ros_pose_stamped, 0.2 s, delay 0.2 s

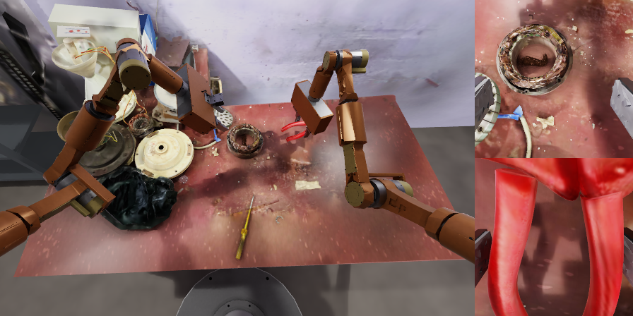R 697 -229 55, -1 0 -100, -94 -35 1, 59. L 615 48 213, 11 -54 -83, -98 -18 -1, 59. Base. Head 0 62. Camera 212 2 722, 48 0 -88, 0 -100 0
right_pose: {position: {x: 0.6968, y: -0.2292, z: 0.0550}, orientation: {x: 0.822, y: -0.570, z: -0.003, w: 0.002}}
right_gripper: {position: 0.0591}
left_pose: {position: {x: 0.6149, y: 0.0483, z: 0.2127}, orientation: {x: 0.735, y: -0.614, z: 0.225, w: 0.182}}
left_gripper: {position: 0.0592}
base: {forward: 0.0000, left: 0.0000, turn_left: 0.000}
head: {pan: 0.000, tilt: 1.081}

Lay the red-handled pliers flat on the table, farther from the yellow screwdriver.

right_pose: {position: {x: 0.7317, y: -0.2170, z: 0.0319}, orientation: {x: 0.734, y: -0.679, z: -0.002, w: 0.000}}
right_gripper: {position: 0.0189}
left_pose: {position: {x: 0.6149, y: 0.0483, z: 0.2127}, orientation: {x: 0.735, y: -0.613, z: 0.226, w: 0.181}}
left_gripper: {position: 0.0589}
base: {forward: 0.0001, left: 0.0000, turn_left: 0.001}
